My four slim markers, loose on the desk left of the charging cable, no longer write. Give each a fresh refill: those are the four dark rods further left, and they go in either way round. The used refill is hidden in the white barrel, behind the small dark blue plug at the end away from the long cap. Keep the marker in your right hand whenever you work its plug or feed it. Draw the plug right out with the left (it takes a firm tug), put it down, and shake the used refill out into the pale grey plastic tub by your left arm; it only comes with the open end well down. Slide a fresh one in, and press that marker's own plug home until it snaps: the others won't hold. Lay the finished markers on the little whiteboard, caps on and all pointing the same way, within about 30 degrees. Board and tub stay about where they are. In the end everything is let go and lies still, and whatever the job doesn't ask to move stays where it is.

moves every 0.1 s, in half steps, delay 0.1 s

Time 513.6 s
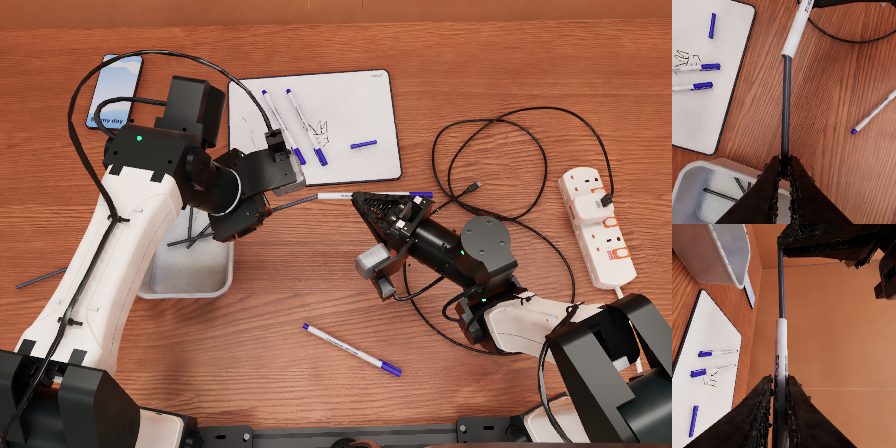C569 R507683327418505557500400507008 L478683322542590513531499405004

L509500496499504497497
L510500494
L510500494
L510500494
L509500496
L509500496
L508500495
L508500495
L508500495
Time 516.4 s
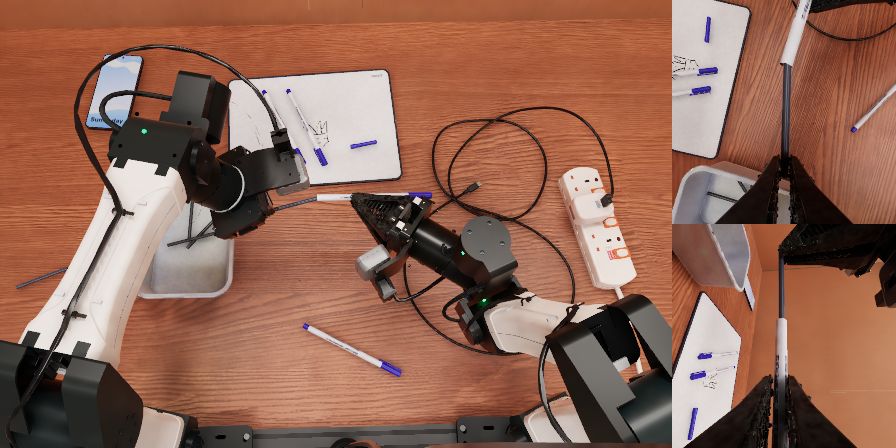C569 R506683327417504556500400507008 L479682323541591510526499403004

L509500528501538498497
L511500528503534499497
L513500524503530499497
L519500518503522499497
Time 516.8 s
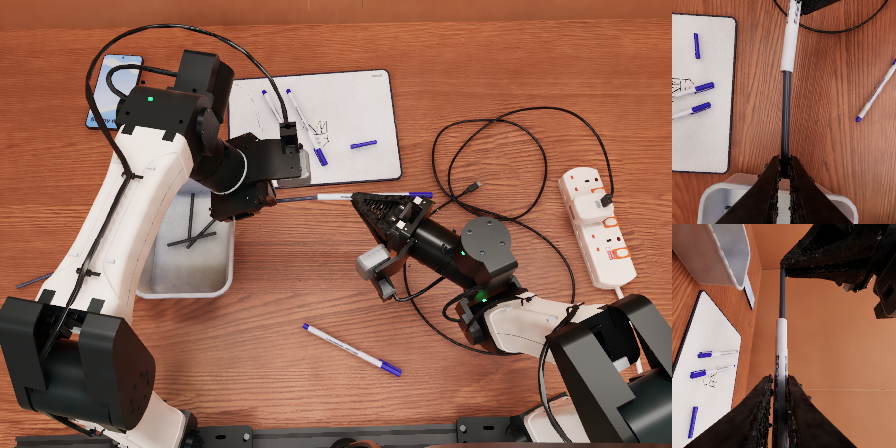C569 R507683327417504556500400507008 L480682326543590502508498400004

L522502513502514501497
L529502510501508503497
R501504503 L537502508
R502504504 L542502508
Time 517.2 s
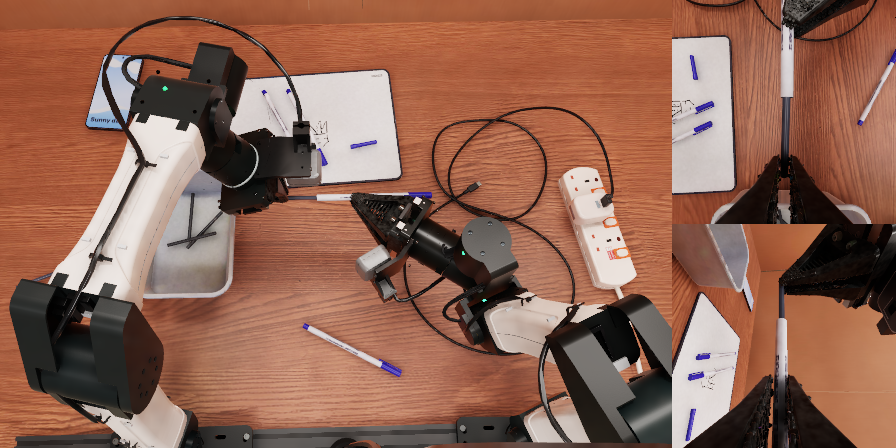C569 R506682327417504556500400506008 L484682327545590499500499400004

R501504503 L546502504
R501504503 L542504504
L538504502
L527504502496498502516
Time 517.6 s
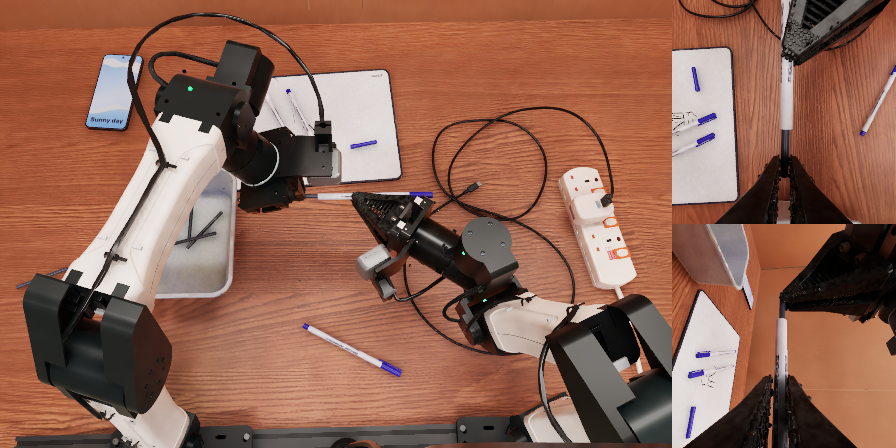C569 R507682327417504556500400506008 L490682327544590500499500400004

L517504503496498502516
L506504506497496505511
L491506515499492509500
L490508517499492509500
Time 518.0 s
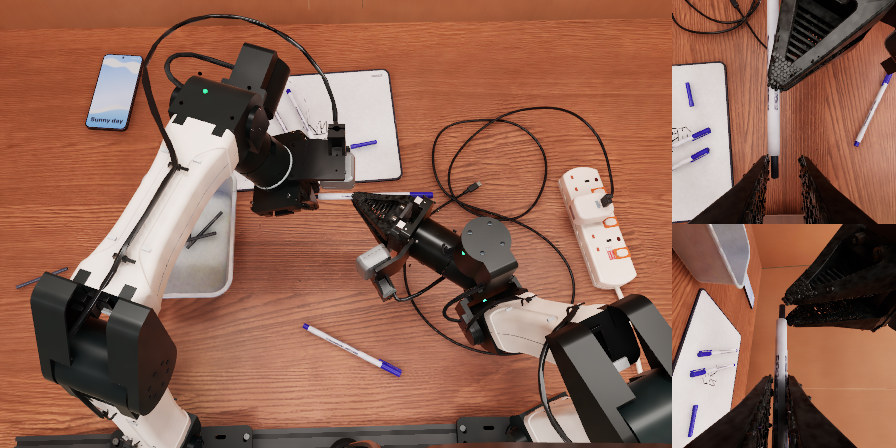C569 R507683327418504557500400507008 L495681326546589497497499400019

L488508516499492509500
L472510520501492510500
R497498498 L458508519503492511500
R496498495 L432502520503494511500
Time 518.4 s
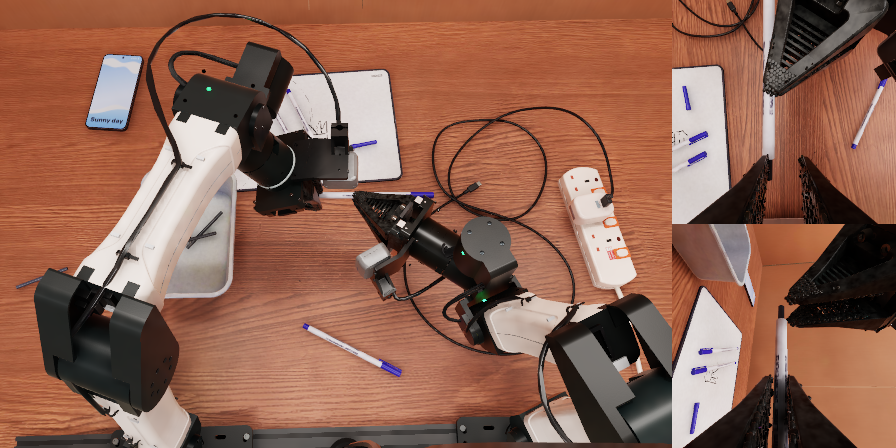C569 R507683328419505558499400507008 L495681325547588496496497400019

R495496497 L408498522504494509500
R497496498 L414496523507496509500
R497496498497498501493 L449518542510496503500
R497496498493498503493 L480536558510496499500
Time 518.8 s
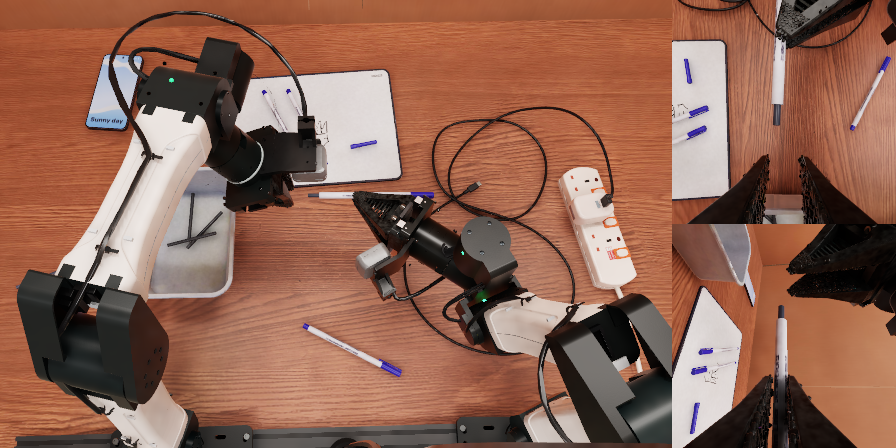C569 R507684328419505558499400508008 L485681327546589496501495400019

R497492498494498506493 L493550563507494497500
R497486498490498513493 L501558561502492497500
R498486499483500518493 L506556564503490495500
R498486499479500520493 L511556564501488494500
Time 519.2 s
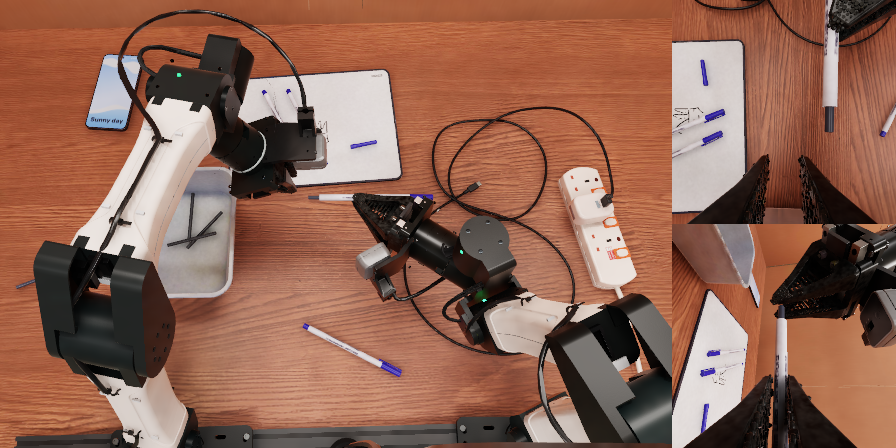C569 R507685327418507557501401513008 L487689336549587499501499400019

R498486499475500522493 L515556565500486493500
R498486499474500524493 L519554565500484493500
R498486499471500525493 L522552562500484493500
R498486499471500525493 L524552561500484493500
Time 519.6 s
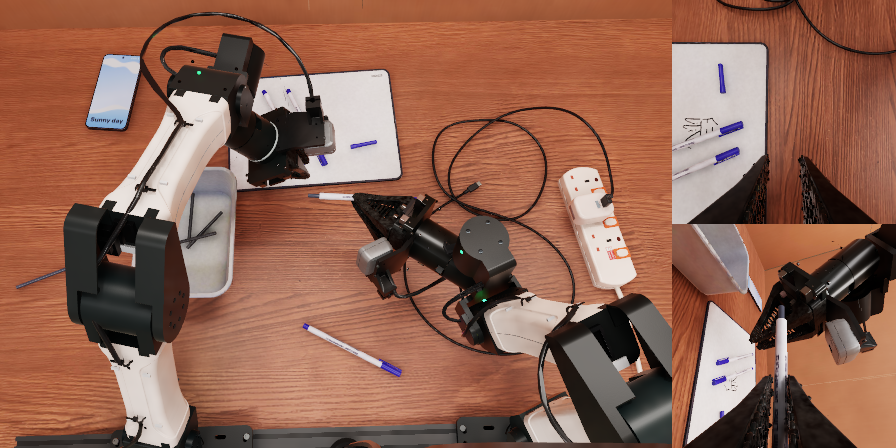C569 R507685327418507557510404526008 L491698346554584502506499400019

R498486499470500527493 L531552561498484492500
R498486499471500525493 L532552559498486492500
R498486499470500527493 L534552557498486492500
R497486501471500525493 L529546552499486495500
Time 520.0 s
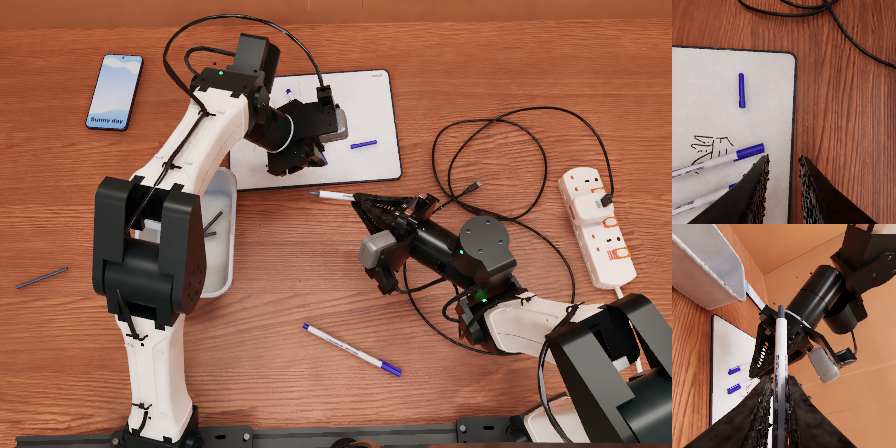C569 R507685327418507557520410539008 L497707355559581506511499401019

R497486501472500523493 L526540546499486495500
R497486501479500520493 L518530536499488497500
R498488499480500518493 L511526532499490497500
R498488499480500518493 L508522530498490499500
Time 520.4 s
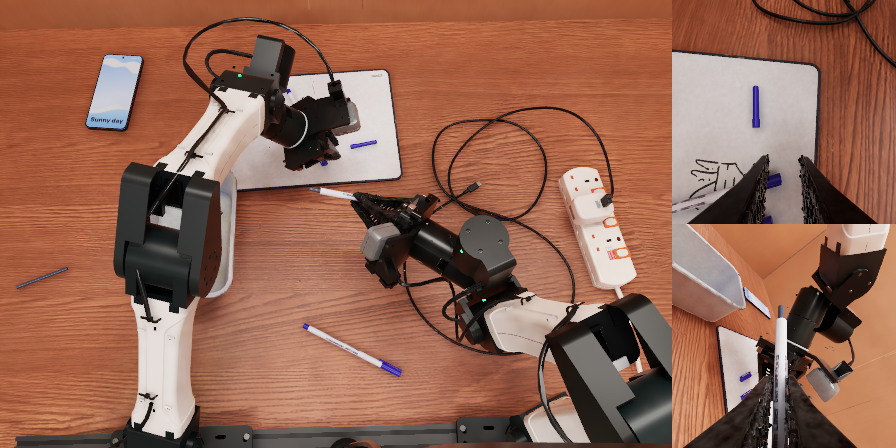C569 R507684327418507557529419550008 L502713361562578508515498401019

R498488499481500517493 L508522530500490500500
R500488500484500516493 L505520526500492500500
R498488499486500515493 L505520524502492501500
R498488499488500512493 L501518522502494501500
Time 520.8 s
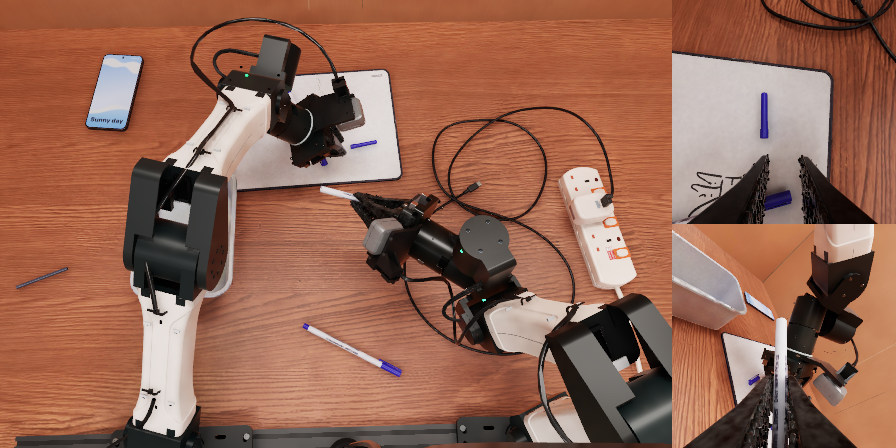C569 R507684327418507557534426558008 L505715364563577508517497401019

R498488499484500516493 L501518522502494501500
R498490499477500519493 L501518522502494501500
R498490499476500521493 L501516522502494501500
R498488499475500522493 L497514517501494503500
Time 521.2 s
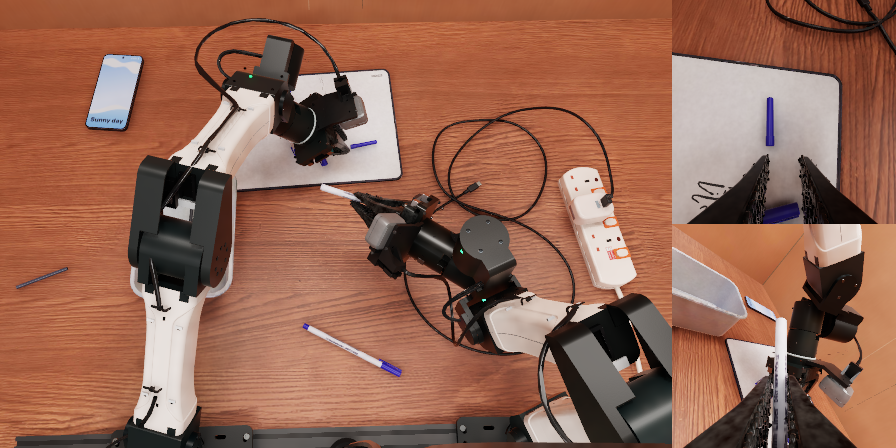C569 R507684327418507557539434564008 L506717366564576509518497402019

R498490499475500522493 L495510516502494504500
R498490499480500518493 L494508515502494504500
R498490499485500514493 L493508512502496504500
R498492499489500510493 L493508512502496504500
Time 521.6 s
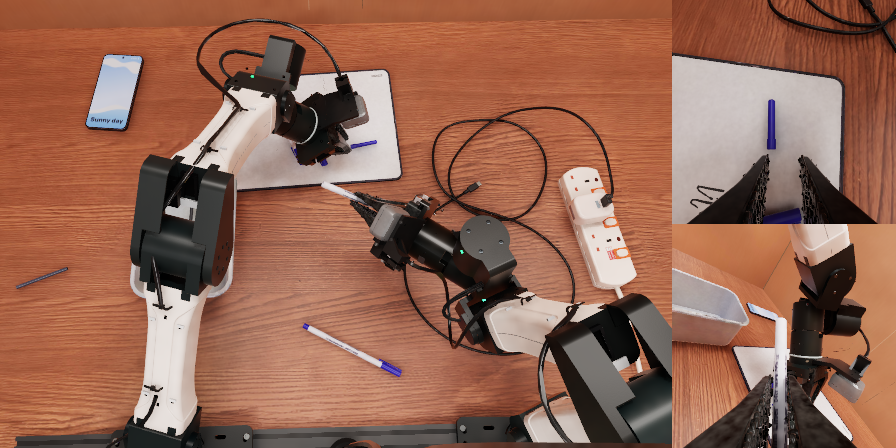C569 R507684327418506558545445570008 L506717366564576509518496402019

R498492499494500506493 L493508512502496504500
R498492499 L493508512502496504500
R498490499 L492508509
R498490499 L491506507
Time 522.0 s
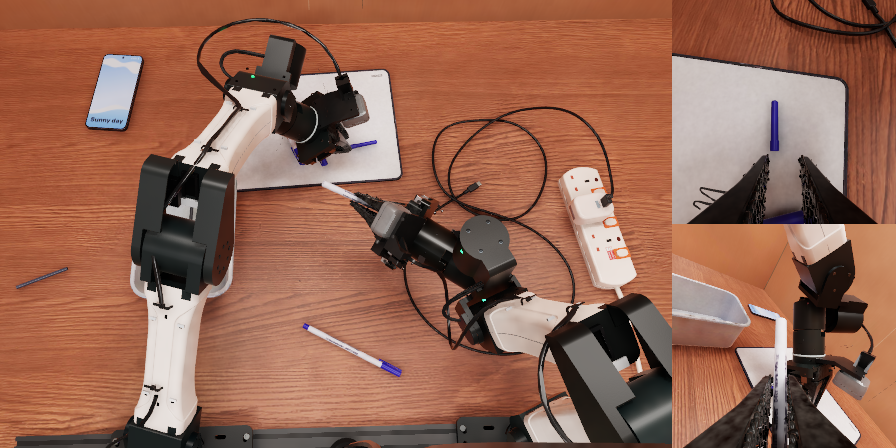C569 R507684327418507557546448572008 L506717367564576510519497402019

R498488499 L492504505
R500488500 L493502503
R500488500 L495502501
R500492500
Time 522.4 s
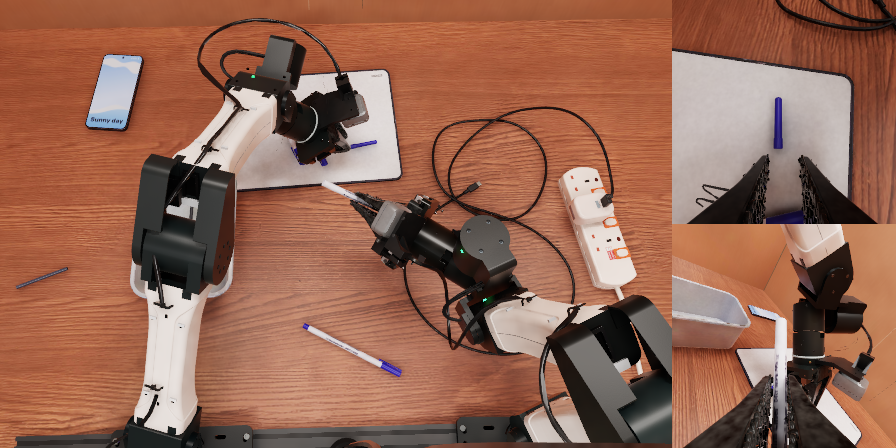C569 R507683327418506558547449572008 L506718367563577511520498402019

hold
hold
hold
R500500500504500498493 L505510503
R500500500508500495493 L510516506
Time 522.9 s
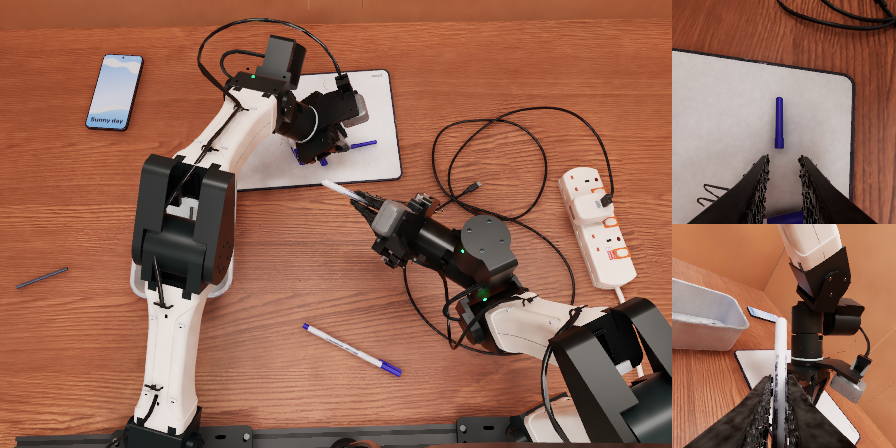C569 R507683327418506558547449572008 L506718368563577511520498402019

R498500499508500495493 L509516508
R498500499515498490493 L508516507500498500500
R500500500519498488493 L509512508
R500500500523498486493 L510512506
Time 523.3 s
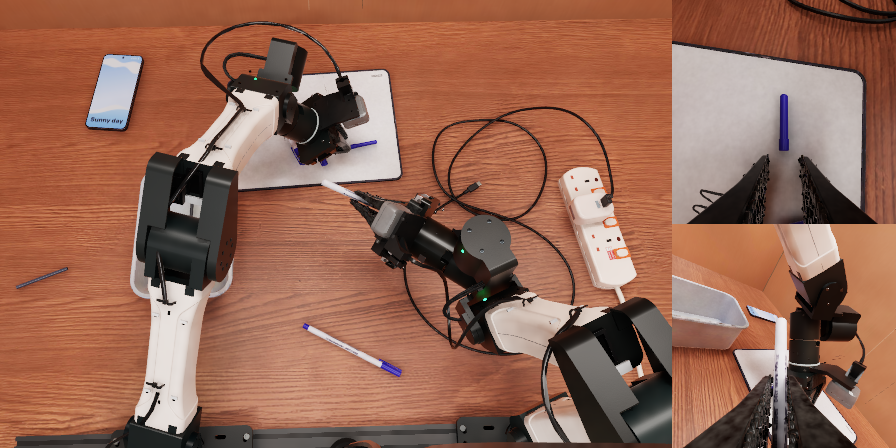C569 R507683327418506557546446571008 L506721369563577512521498402019

R500500500520498486493 L510516499
R500502500526500483493 L508520498
R500502500531500479493 L508518498
R500502500527500481493 L509514496
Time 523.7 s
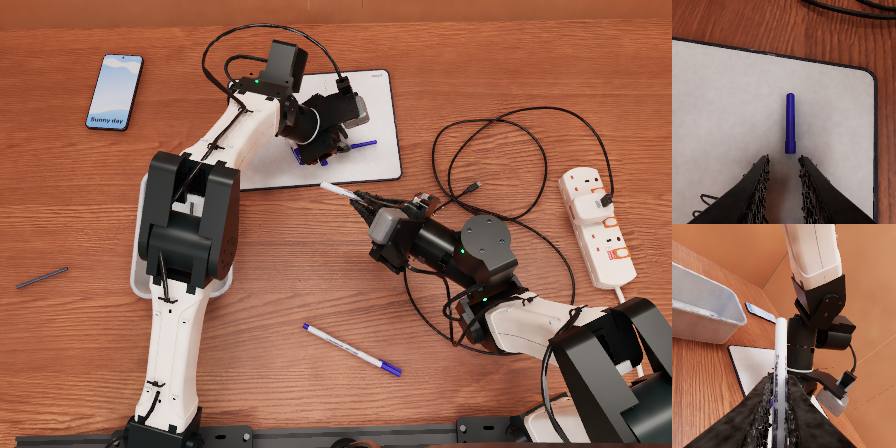C569 R507682327418505557541436565008 L506723370563577513522499402019

R502504501526500480493 L509512493
R502504501526500480493 L507510492
R500504500524500484493 L507508492
R500502500520500486493 L507508492
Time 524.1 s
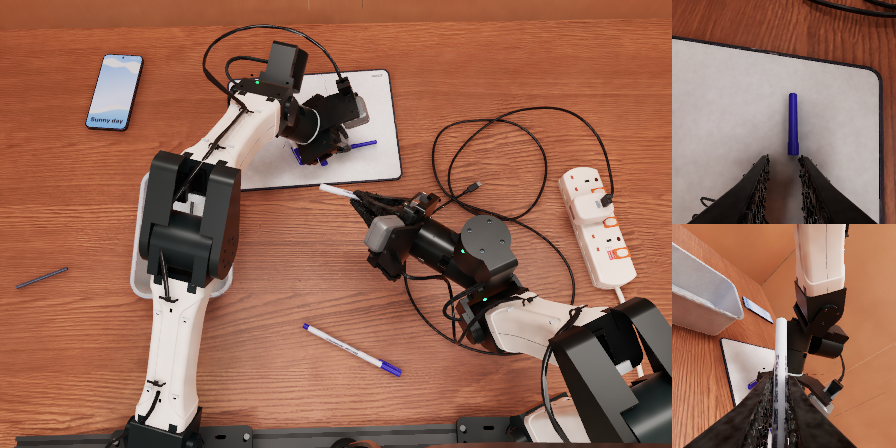C569 R507683327418505557535426557008 L506723370563577513522499402019

R500504500512500491493 L507508492
R502504501509500493493 L507508492
R502504501505500496493 L505506496
L502506497
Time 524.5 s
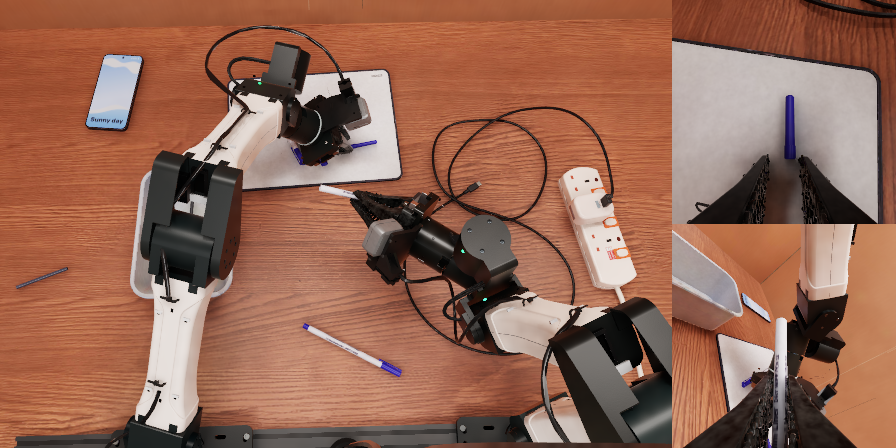C569 R507682327418505557532422553008 L507724370563577512521499402019

L499506497
L499506497
L499506497
L499504497
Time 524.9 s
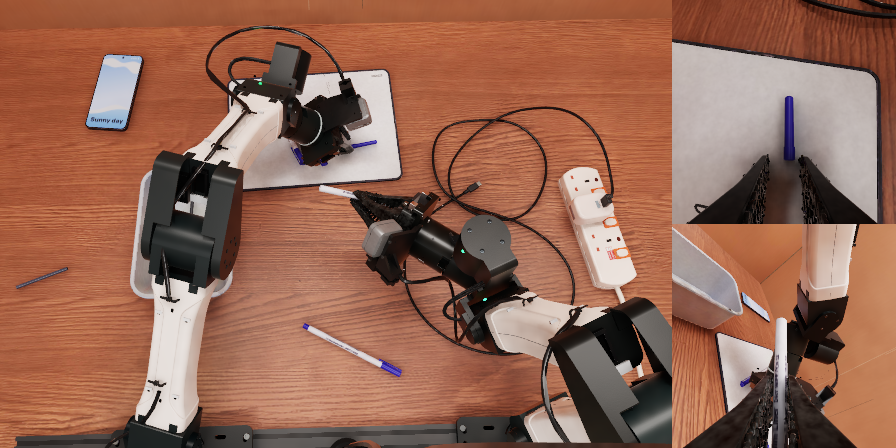C569 R507682327418505557531421552008 L507724370563577512521499402019

L499504497
L499504497
R500504500 L499504497
R500504500 L499504497
R500504500 L499504497
R500504500 L499504497
R500504500 L499504497
L499504497
L499504497
L499504497
L499504497
L499504497
L499504497
L499504497
L499504497
L499504497
R500502500500500500505 L499504497497500501495
L499504497497500501495
L501504498497500501492
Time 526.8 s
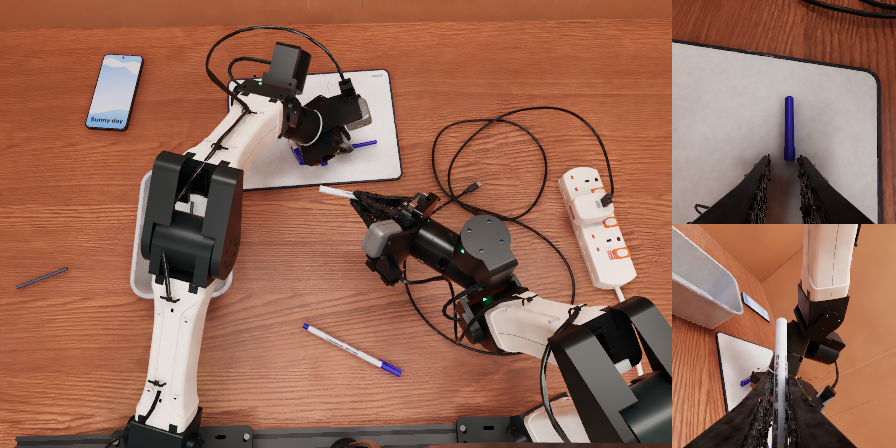C569 R507683327418506557531420552008 L507724370563577512521499402016

L499504497497500501493
L500502500499500502495
L500502500500500500495
L500502500499498502495
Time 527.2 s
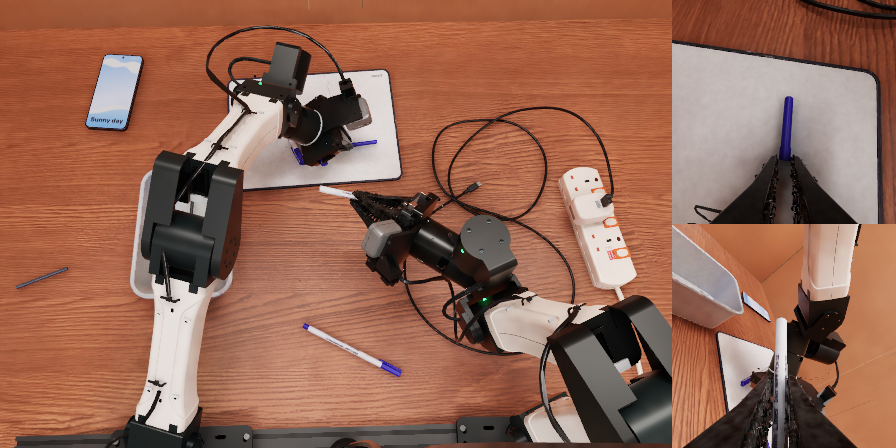C569 R507683327418505557531420552008 L508724370563576512521499402007

L499504497497498501495
L498504499499500502505
R501500498504500498500 L500490500502500501500
R501500498505500496500 L500478500504500500500
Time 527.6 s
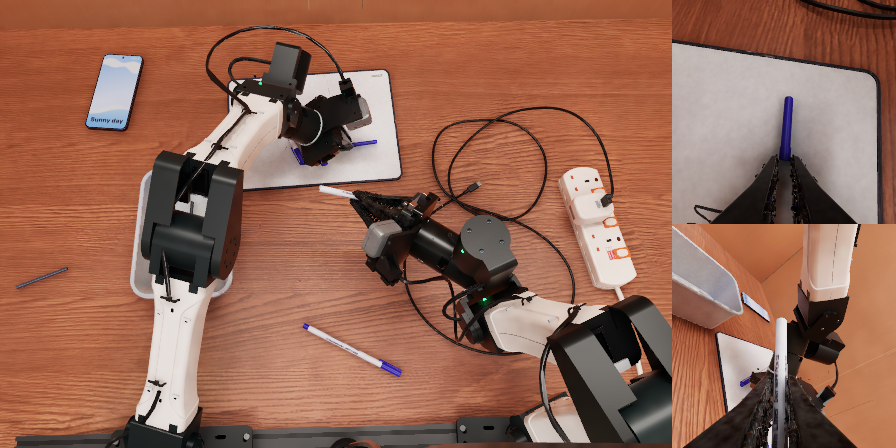C569 R507683327418505557531420552008 L508724370563576512521498402007

R500502500513500489500 L493450491505498499500
R500500500521500484500 L485422482505498496500
R501500498521500484500 L485412482507498497500
R500500500524500484500 L477390484509498493500
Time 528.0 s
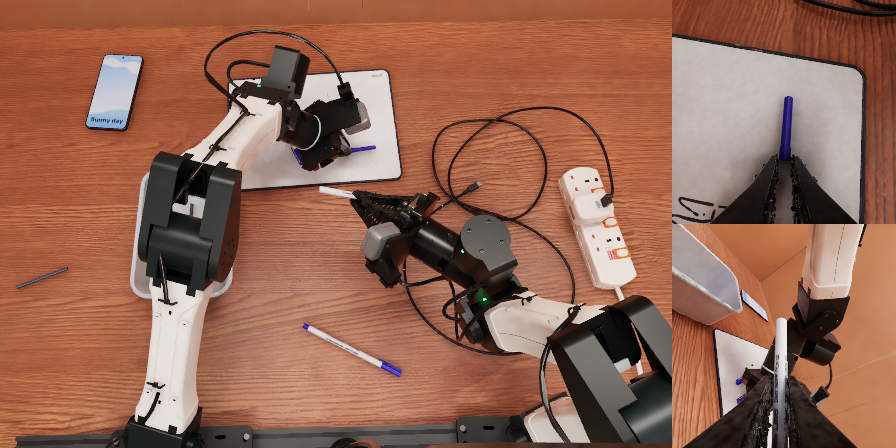C569 R507683327418505557528416547008 L507724366563577509521494402007

R500500500525500482500 L470368487512496491500
R500502500527500481500 L467348485513496489500
R501502498521500484500 L477360503519496488500
R501502498521500484500 L473368498518496485500
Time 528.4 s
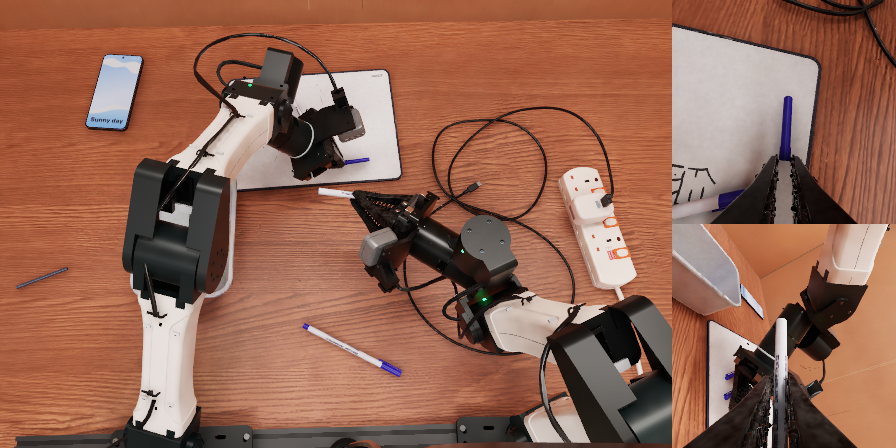C569 R507682327418505557521410537008 L503717359561579505522488403007

R501504498522500483500 L467376481514498485500
R501504498526500480500 L461372468511498486500
R501504498527500479500 L458366466518496485500
R501504498527500479500 L457368463522496487500
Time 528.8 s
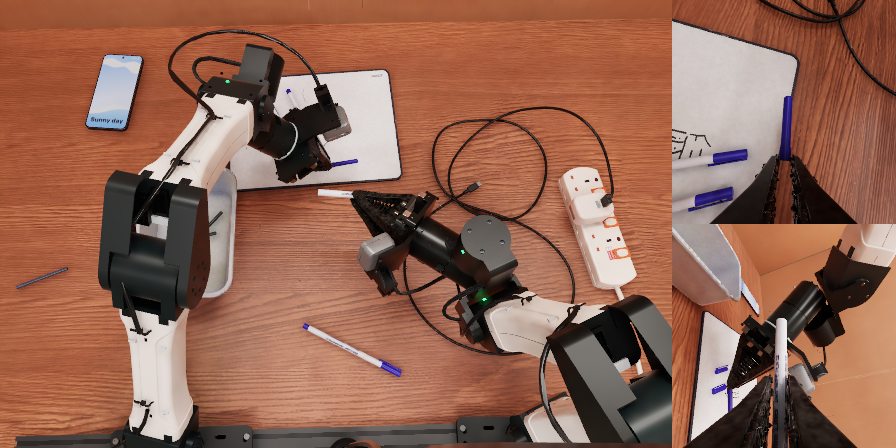C569 R507682327418504557514405527008 L498709352562578503525484405007

R501504498526500480500 L455376455522496490500
R501504498522500483500 L453388454524498491500
R501504498519500483500 L451396450524496491500
R500504500517500487500 L451400450524496491500
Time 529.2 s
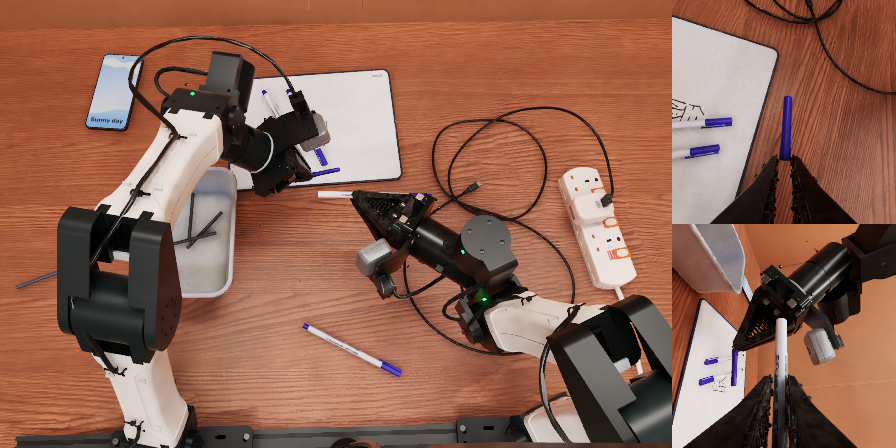C569 R507682327418504557505401516008 L490699343562578506529484405007

R500504500513500489500 L452404451525496494500
R501504498510500492500 L458410457526498495500
R501502498509500493500 L466418463528498496500
R501502498506500494500 L470428473526500495500
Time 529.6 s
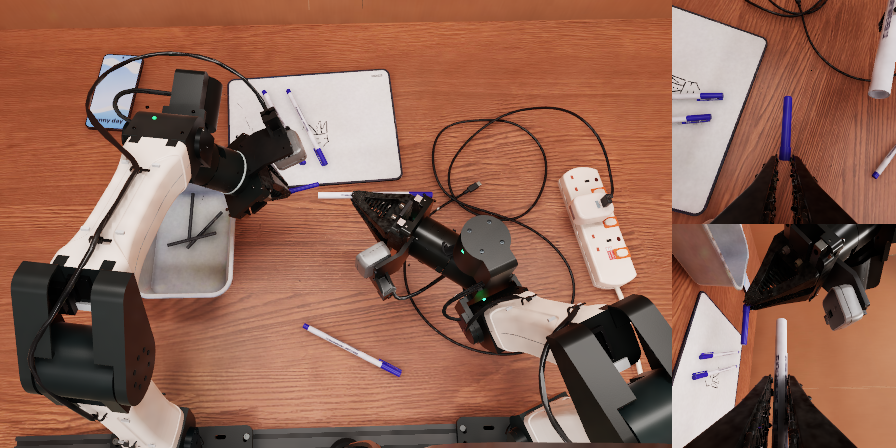C569 R507683327418505557501400509008 L483692333562578510532487406007

L479434476525500496500
L489440479523500497500
L495442481523500497500
L495442485523500497500
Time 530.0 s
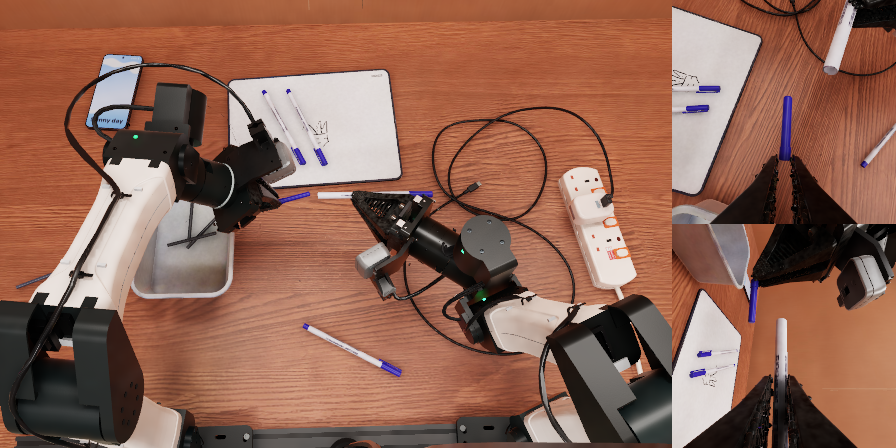C569 R507683327418505557499400507008 L481689328562578513533489406007

L495446488520498498500
L501448494520498498500
L505452496518498497500
L511454497518498497500
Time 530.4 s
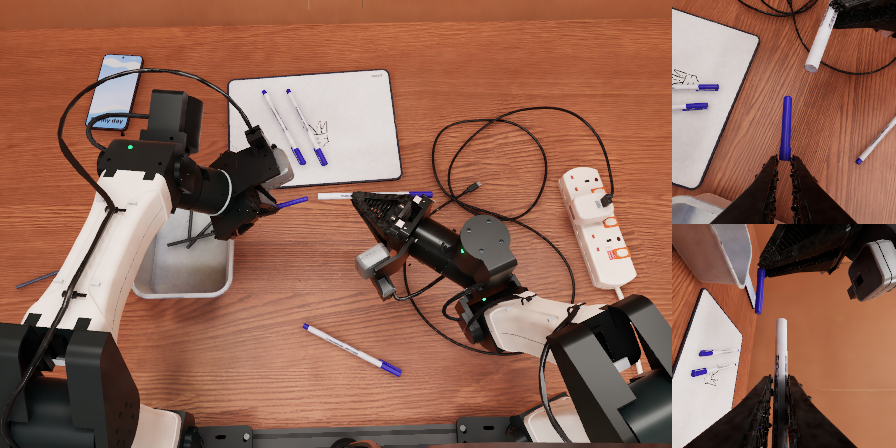C569 R507683327418505557499400507008 L480688326561578514533491406007

L509454501519498495500
L505452503519498495500
L501450505519500495500
L500450507521500496500
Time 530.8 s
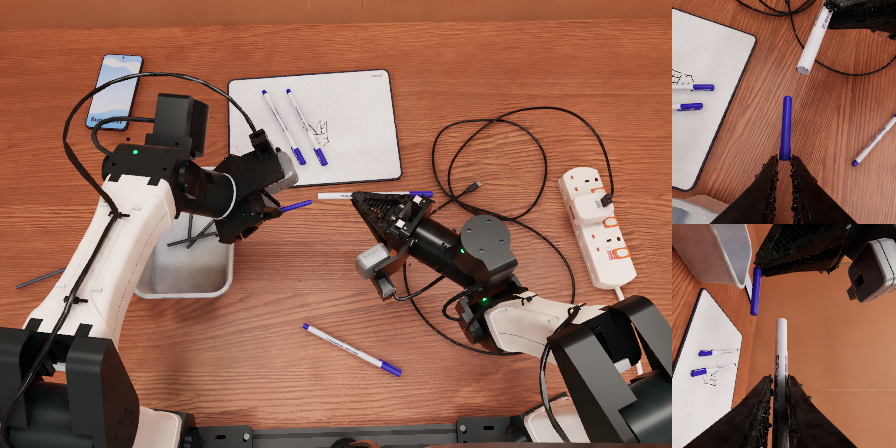C569 R507683327418505557499400507008 L481688325561578514534490406007

L500450507521500496500
L500450507521500496500
L501456505518500497500
L501472503511500497500
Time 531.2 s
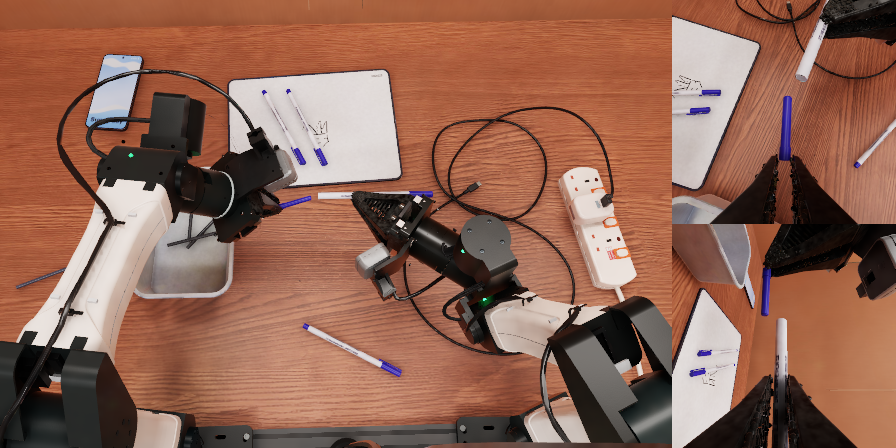C569 R507683327418505557499400507008 L481685325561577518534495406007

L501486503
L501492503
L501494503
L501494503
L501494503
L501494503
L501494503
L501494503
L501494503
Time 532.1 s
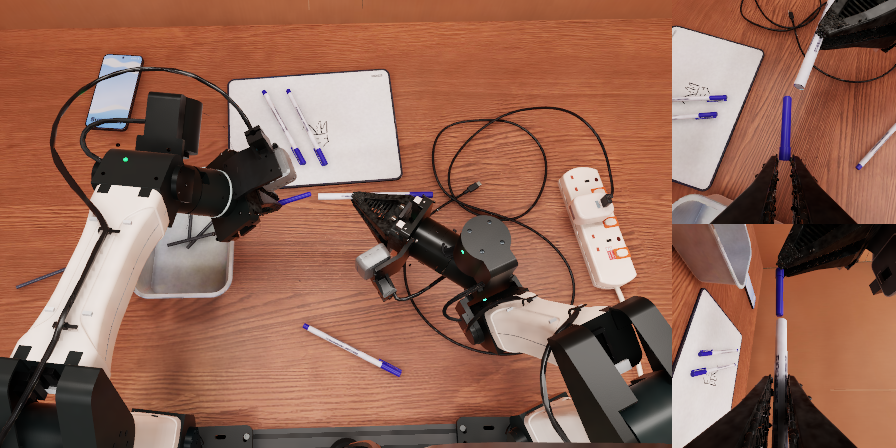C569 R507683327418505557499400507008 L482683325562576520534497406007

L501496503
L501496503
L501496503
L501496503
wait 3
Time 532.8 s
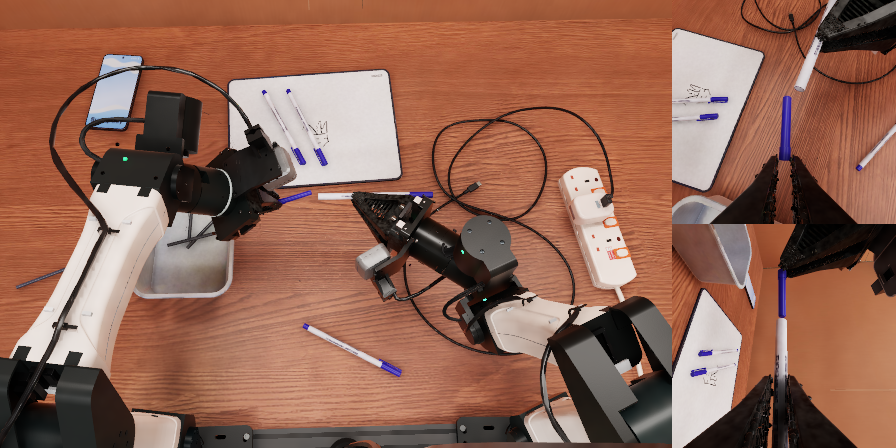C569 R507683327418505557499400507008 L482683326562576520534498406007

L504500498500502500500
L509500496
L510500494500504500500
L513500494
L513500494500506500500
L513500494
L511502493
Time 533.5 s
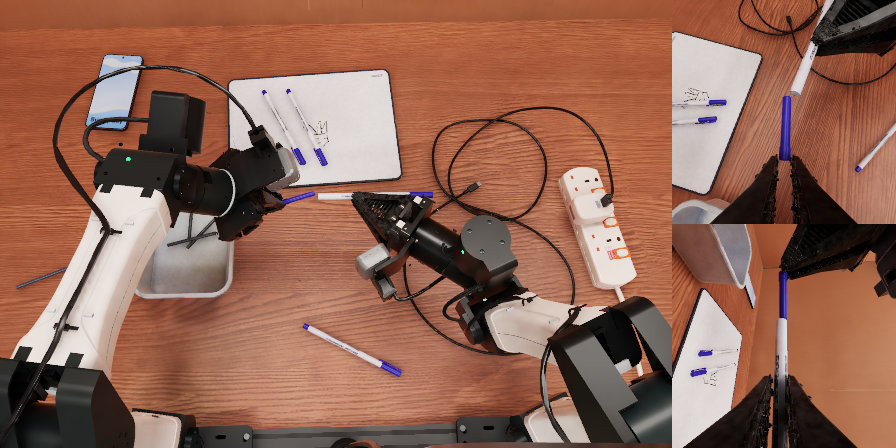C569 R507683327418505557499400507008 L483682325562576520532498405007

L511502493
L511504493499504502500
L510504492
L510504492497504501500
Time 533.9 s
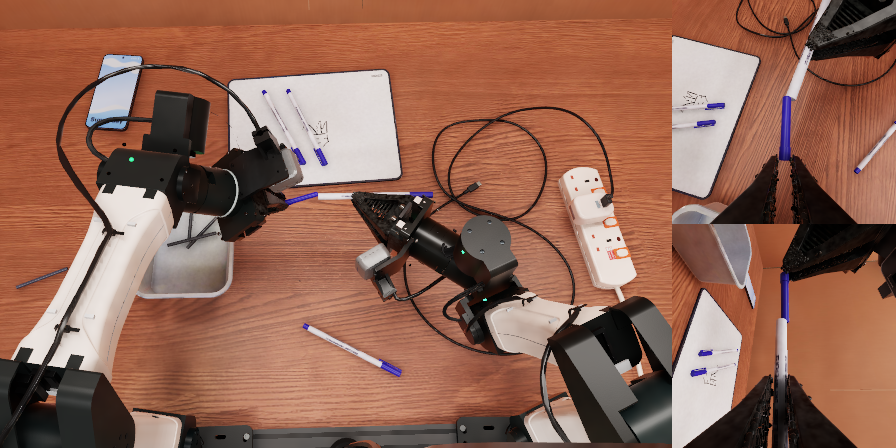C569 R507683327418505557499400507008 L484682325563575519531498405006

L512504491
L511504493
L511504493
L510504492
L510504492
L510504492
L510504492
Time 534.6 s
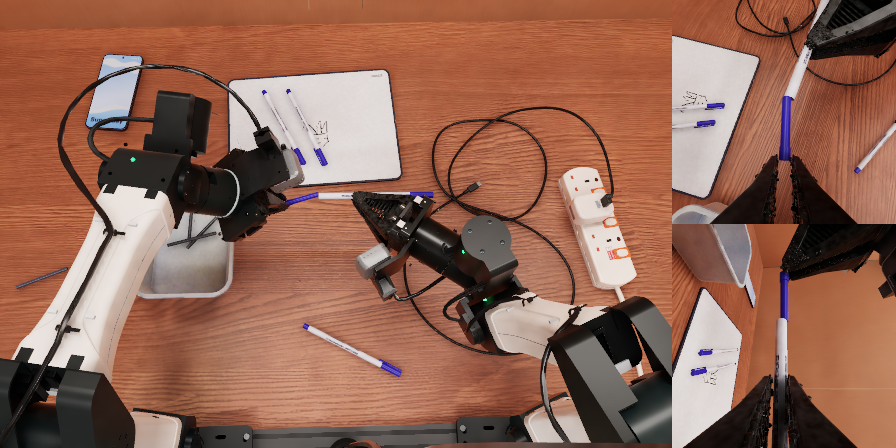C569 R507683327418505557499400507008 L484682325562576519531499405006

L509502493
L505502496
L502502497
hold
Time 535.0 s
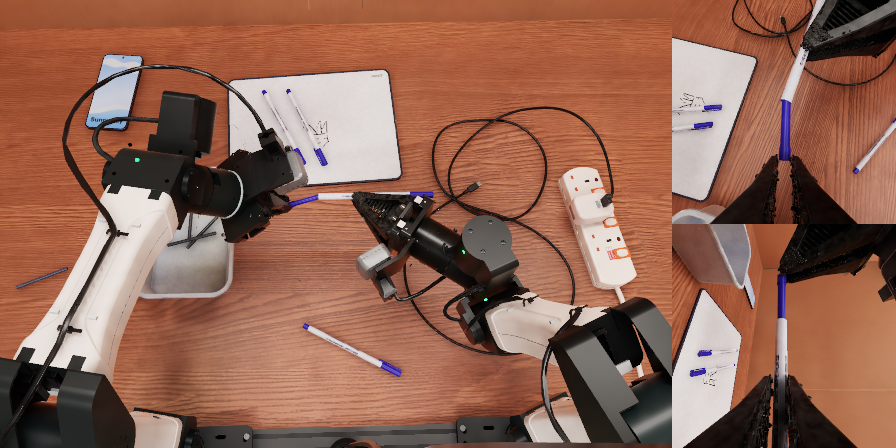C569 R507682327418505556499400507008 L485682324562576518530499405007

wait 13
L501502503501506498500
L500502504501512498500
L500500512501524498500
L500500516504534498500
L500500519508540498500
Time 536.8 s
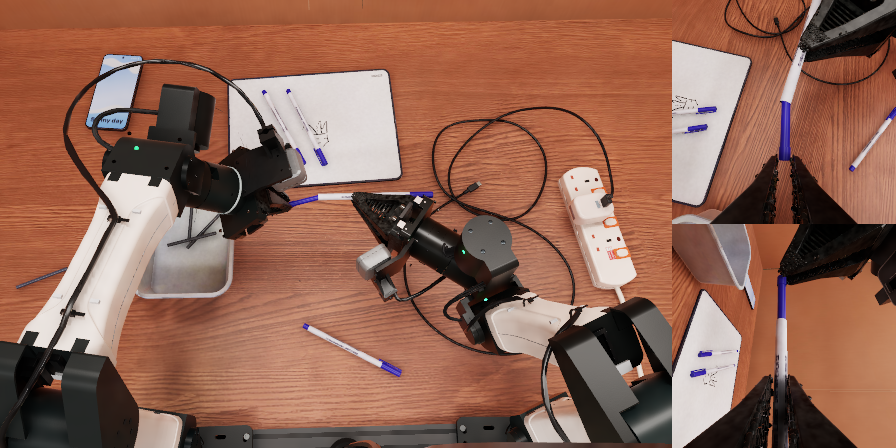C569 R507683327417505556499400507008 L485682325564576512525494403007

L502500520512544500500
L502500520514542499500
L505500519514540499500
L511500513513526498500
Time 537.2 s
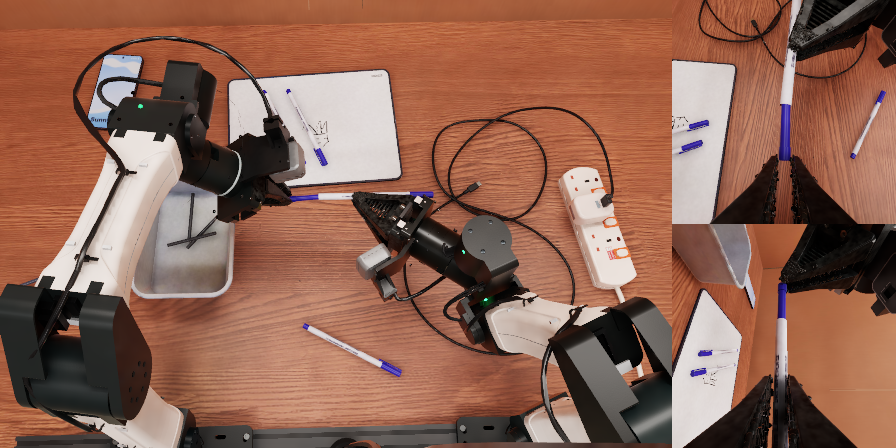C569 R507683327418505556499400507008 L486682327566575499506493400007

L515500509513514498500
L520498505510506499500
L525498501507502500500
L523500500
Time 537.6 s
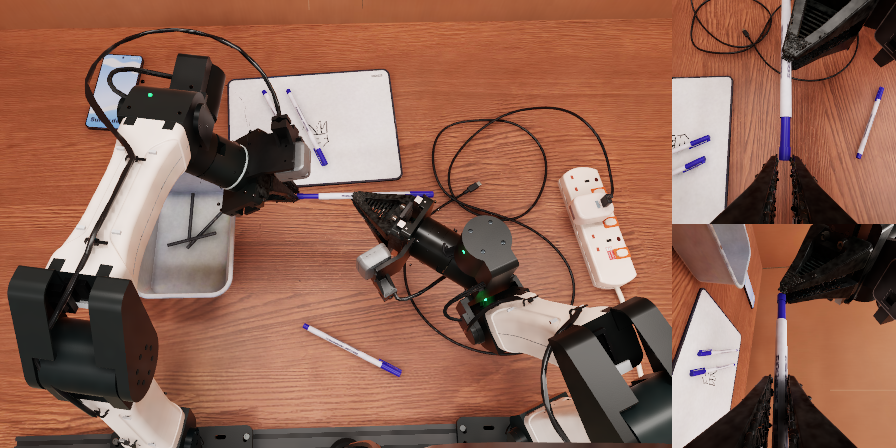C569 R507682327418505557499400507008 L488682328568574496498496400007

L525500496
R496502495 L527498493
R492502493500496500500 L529496490500500500500
R484502484500488500500 L533490484499502495500
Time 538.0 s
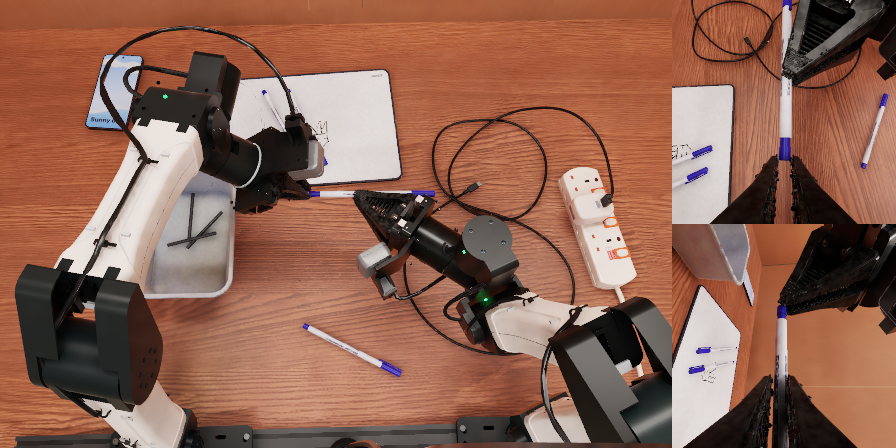C569 R507682328419505558499400507008 L492682328568573497498497400006

R476502474499482502500 L539484477498506487500
R469500465499478502500 L548476475499510483500
R464500458499474502500 L554472472499512478500
R460498453500472500500 L560468470501514475500
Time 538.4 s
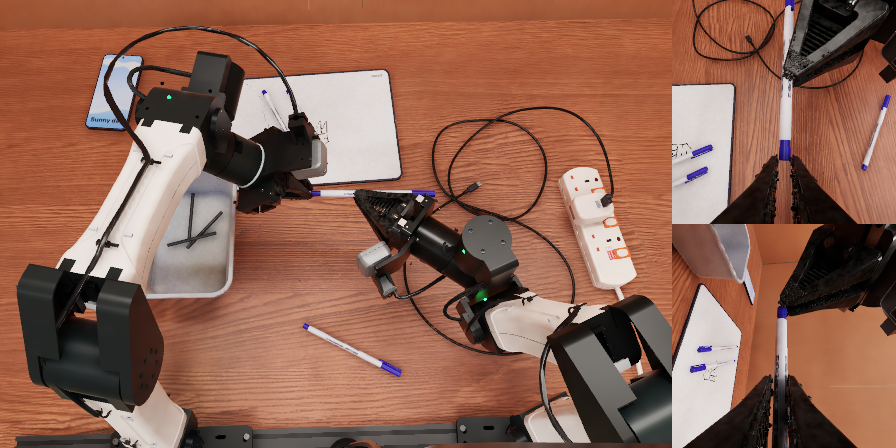C569 R507683328419505558499400507008 L493682329567574497499497400006

R460500453500470500500 L559466472499514474500
R460498453500470500500 L557464471499514474500
R460498453500470500500 L557464471499514474500
R469498465500478500500 L542472476500510481500
R479498476500484500500 L528480480500506488500
R479498476500486500500 L528482480500506488500
R486500485500490500500 L519486483500504493500
R492500490500494500500 L512490488502502497500
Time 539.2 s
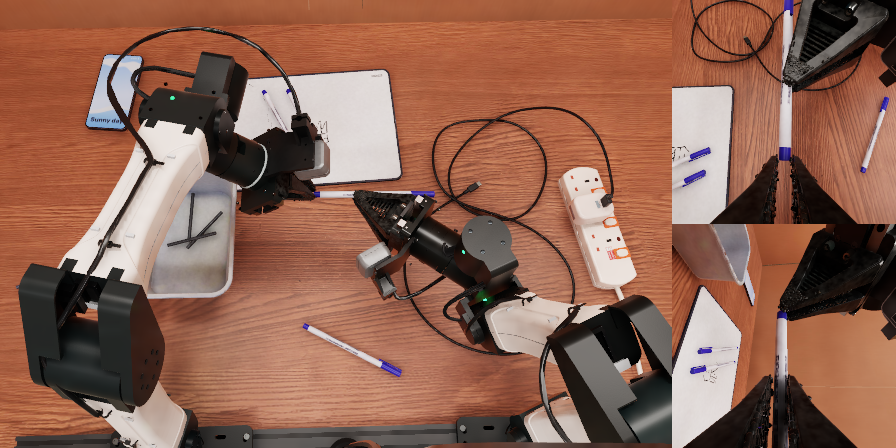C569 R507683328419505558499400507008 L494683328568574497499496400006

R496500495500496500500 L505494491503502499500
R498500499500498500500 L501496494503500502500
L497496493503498502500
L494498494504496505500
R502500501500500500500 L489500496503496507500
R504498505500502500500 L483502497504494509500
R506498506500504500500 L478504501506494510500
